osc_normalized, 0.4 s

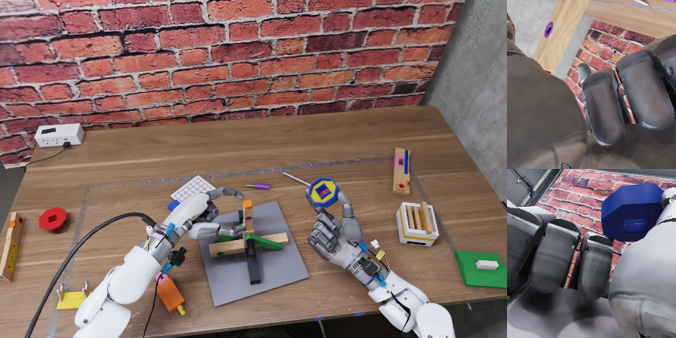R 453 -151 261, 24 36 90, -54 -72 43, 59, tips -65 -132 232, -63 -204 233, -26 -147 132, -5 -150 127, 11 -158 120. L 488 33 179, -4 -85 -53, 100 -8 4, 72, tips -83 127 218, -83 213 217, -34 149 119, -14 153 120, 4 157 115. Camera 41 66 873, 64 -10 -76, -15 -99 0

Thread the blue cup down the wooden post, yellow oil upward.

[0.000, 0.000, 0.000, 0.000, 0.000, 0.000, 0.65, 0.000, 0.000, 0.000, 0.000, 0.000, 0.000, 0.000, 0.000, 0.000, 0.000, 0.000, 0.000, 0.000, 0.000, 0.000, -0.023, -0.313, 0.423, 0.144, -0.198, -0.277, -0.65, -0.003, -0.007, -0.001, -0.004, 0.009, -0.001, 0.000, 0.000, 0.000, 0.000, 0.000, 0.000, 0.000, 0.000, 0.000]
